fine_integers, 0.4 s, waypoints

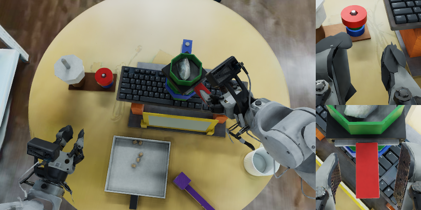R 488 -73 312, 56 60 -57, 73 -68 1, 49. L 335 274 217, 98 -12 -17, -12 -99 0, 23. Camera 221 22 918, 31 5 -95, 16 -99 0
48837,-7304,31192,-22928,-9985,-12029,4889,33462,27446,21672,23433,-1390,19734,2332

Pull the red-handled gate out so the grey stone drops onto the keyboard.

49926,-6274,25892,-22832,-10159,-11906,5000,33456,27442,21651,23447,-1394,19721,2386
